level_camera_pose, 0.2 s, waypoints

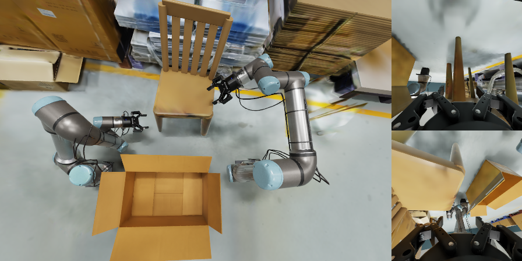R 164 759 394, -73 62 -30, 26 -15 -95, 87. L -219 1088 348, 91 37 19, -22 4 98, 88. Camera 1330, 11 96 26, 99 -11 0
R541690349427562470526485405087 L445772337591537519478504598088

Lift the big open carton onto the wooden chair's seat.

R538693316447576464542487410087 L445772337591537518479505598088
